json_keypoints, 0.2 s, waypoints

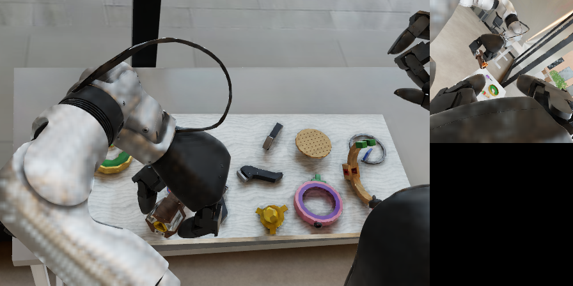R 329 -126 334, -27 95 -13, 64 28 71, 43, tips -22 73 125, -21 124 117, -53 60 56. L 212 149 187, 2 24 -97, -48 -85 -22, 38, tips 3 59 128, 3 105 132, 42 40 58. Camera -135 202 780, 61 -16 -78, -8 -99 14
{"right": {"points": [361.5, -240.3, 350.2, 308.6, -134.8, 312.0, 349.2, -117.0, 356.8], "thumb": [-22.1, 73.2, 125.1], "index": [-21.1, 124.0, 117.3], "middle": [-53.3, 59.9, 56.4]}, "left": {"points": [209.0, 119.8, 303.6, 197.8, 124.1, 180.7, 225.6, 173.4, 193.6], "thumb": [3.5, 59.3, 128.3], "index": [3.4, 105.0, 132.3], "middle": [42.3, 40.4, 58.4]}}

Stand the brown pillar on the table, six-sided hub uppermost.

{"right": {"points": [373.1, -233.3, 348.3, 311.1, -132.0, 314.0, 352.7, -111.5, 351.0], "thumb": [-22.3, 72.4, 125.2], "index": [-21.0, 123.7, 117.2]}, "left": {"points": [191.8, 90.7, 315.9, 184.2, 104.9, 196.6, 193.9, 122.1, 199.7], "index": [3.5, 105.1, 132.3]}}
